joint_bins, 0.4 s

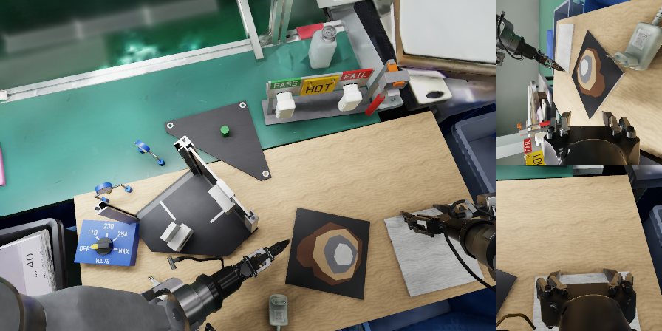R joints -111 -59 41 96 128 -16 -3, 572 -251 9, 39 17 -91, 43 -90 1, 80. L joints 114 66 -31 -135 -25 16 -55, 408 59 67, 63 -63 -45, -32 32 -89, 56. Camera 363 114 768, 28 7 -96, 23 -97 0

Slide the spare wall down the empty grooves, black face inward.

145 142 112 151 117 136 132 233 128 128 128 128 128 128 128 164
